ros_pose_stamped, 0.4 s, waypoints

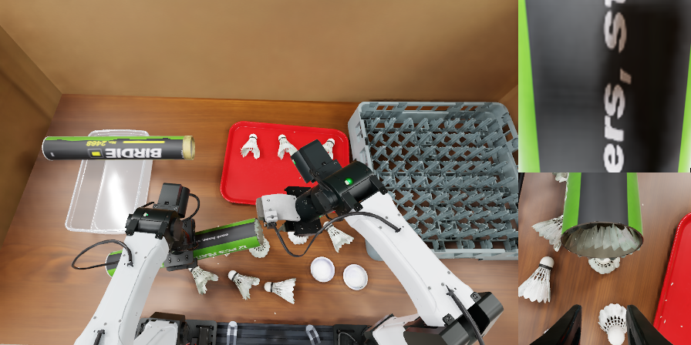R 247 -2 234, -9 45 -89, 98 18 -1, 29. L 200 228 123, -1 -5 -100, 98 18 -2, 67. Camera 75 54 891, 41 0 -91, 3 -100 1
right_pose: {position: {x: 0.2467, y: -0.0017, z: 0.2343}, orientation: {x: -0.624, y: -0.745, z: -0.148, w: 0.186}}
right_gripper: {position: 0.0292}
left_pose: {position: {x: 0.2002, y: 0.2280, z: 0.1227}, orientation: {x: 0.638, y: 0.769, z: -0.023, w: 0.015}}
left_gripper: {position: 0.0671}

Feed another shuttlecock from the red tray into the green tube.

right_pose: {position: {x: 0.3003, y: 0.0038, z: 0.2225}, orientation: {x: -0.715, y: -0.666, z: -0.146, w: 0.155}}
right_gripper: {position: 0.0732}
left_pose: {position: {x: 0.2000, y: 0.2282, z: 0.1226}, orientation: {x: 0.638, y: 0.770, z: -0.023, w: 0.014}}
left_gripper: {position: 0.0261}
